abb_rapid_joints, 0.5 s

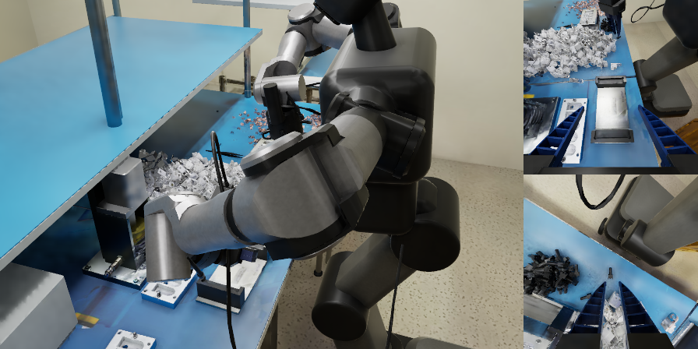R joints 101 -160 -94 -131 -84 73 148, 183 -134 33, -23 -1 -97, -51 85 11, 23. L joints -21 104 -47 -111 -29 -54 23, 238 240 111, -5 -74 -67, -100 7 0, 102. Camera -49 917 755, 26 -81 -54, -95 -30 0
T_ROB_R: MoveAbsJ [100.6,-159.6,-93.5,-131.4,-83.8,72.7,147.6], vmax, fine, tool0;
T_ROB_R: g_MoveTo 22.6;
T_ROB_L: MoveAbsJ [-20.7,103.8,-46.6,-110.8,-29.2,-53.6,22.9], vmax, fine, tool0;
T_ROB_L: g_MoveTo 102.0;

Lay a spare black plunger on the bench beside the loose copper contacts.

T_ROB_R: MoveAbsJ [102.5,-159.5,-91.9,-131.6,-80.9,71.7,147.8], vmax, fine, tool0;
T_ROB_R: g_MoveTo 23.6;
T_ROB_L: g_MoveTo 102.1;
